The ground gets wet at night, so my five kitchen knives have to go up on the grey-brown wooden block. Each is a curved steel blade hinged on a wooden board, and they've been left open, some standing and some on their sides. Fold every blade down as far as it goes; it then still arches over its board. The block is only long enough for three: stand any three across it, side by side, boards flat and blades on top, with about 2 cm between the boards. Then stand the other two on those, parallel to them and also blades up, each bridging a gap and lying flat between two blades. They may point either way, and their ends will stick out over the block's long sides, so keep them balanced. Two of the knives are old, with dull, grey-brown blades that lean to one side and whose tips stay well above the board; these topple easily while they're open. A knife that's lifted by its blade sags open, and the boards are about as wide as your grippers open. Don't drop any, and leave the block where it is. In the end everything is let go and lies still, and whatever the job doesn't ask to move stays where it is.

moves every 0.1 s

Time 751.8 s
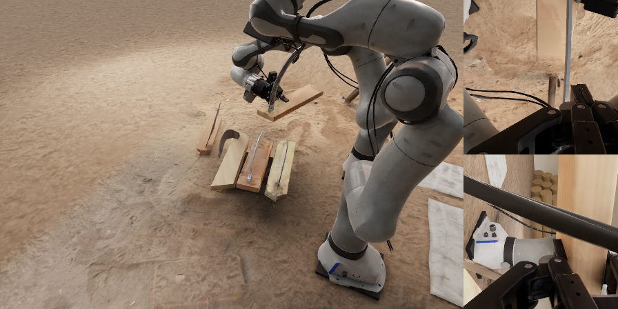C541 R559657517565507424505400494026e605597535 L551592503539582542436492576000e599566387

L513524511
L510519510
L511517512
L515517514
L516519514
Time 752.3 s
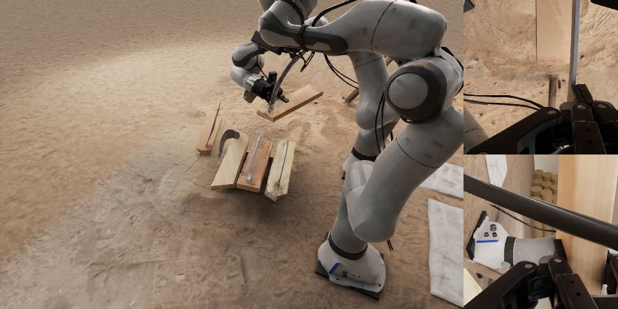C541 R559657517564507424505400494026e605597535 L559602510540582542436492576000e602567387

L513522513
L512524512
L516531516
L510519510
L505518507
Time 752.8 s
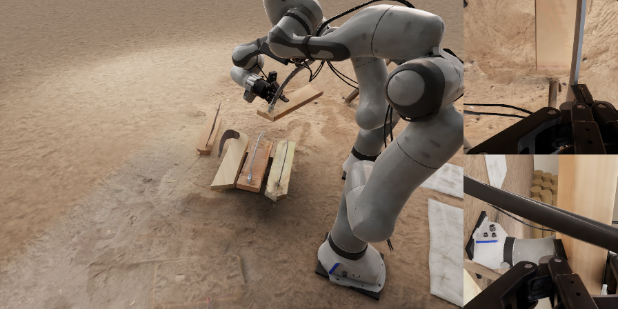C541 R559657517565507424505400495026e605597535 L565612516539582542436492576000e604567388

L506525508
L510537513
L505523508
L501514504
L502514503
